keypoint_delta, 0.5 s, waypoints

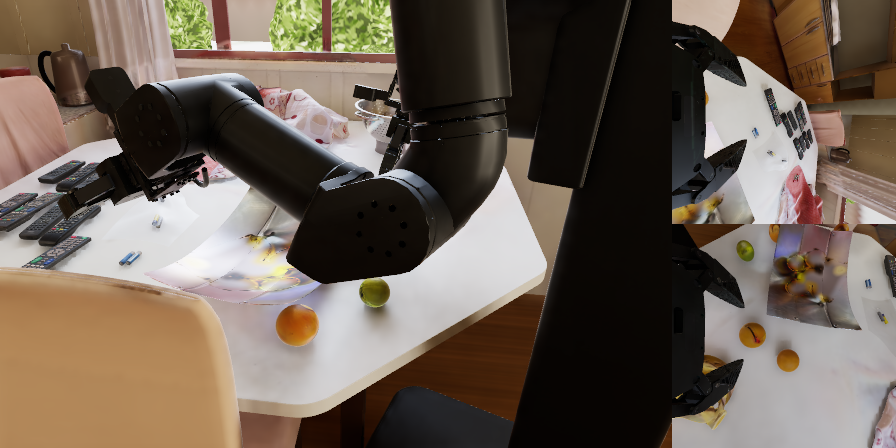R 102 453 1002, -30 94 -16, 21 22 95, 95. L -365 334 682, -66 56 50, 62 2 79, 95. Camera 547, 0 48 88, 100 0 0

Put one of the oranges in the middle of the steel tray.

R504508500505506509504500496 L497527469550554467527531512
